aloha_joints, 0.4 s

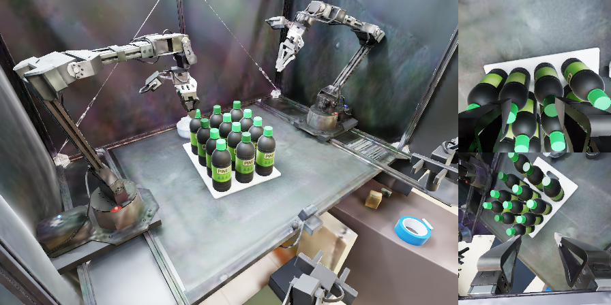R joints -10 -35 18 0 71 51, 46 -182 346, 9 57 -82, 52 -73 -44, 56. L joints 17 -11 11 -2 88 -145, 80 172 256, -2 -2 -100, 95 -31 -1, 53. Camera -570 479 604, 66 -47 -59, -58 -82 0
[0.291, -0.198, 0.200, -0.035, 1.532, -2.537, 0.80, -0.168, -0.619, 0.323, 0.007, 1.242, 0.882, 0.85]

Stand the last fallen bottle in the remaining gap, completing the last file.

[0.278, -0.242, 0.226, -0.019, 1.573, -2.542, 0.85, -0.168, -0.619, 0.323, 0.007, 1.242, 0.882, 0.84]
